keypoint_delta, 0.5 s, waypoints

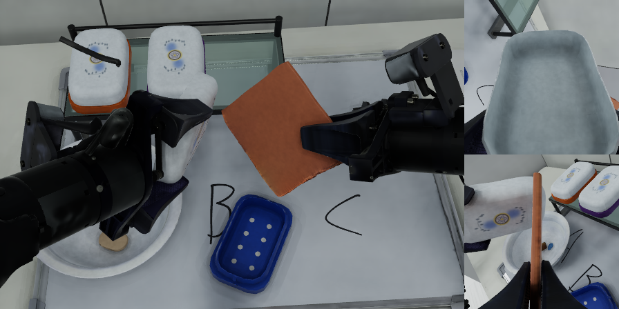R 78 439 292, -83 44 35, 54 46 71, 6. L -52 433 274, 60 49 64, 30 -87 38, 77. Camera 729, -1 85 52, 100 1 0

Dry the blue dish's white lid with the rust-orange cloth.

R491500504502502503496497495 L500500500497510496503490504
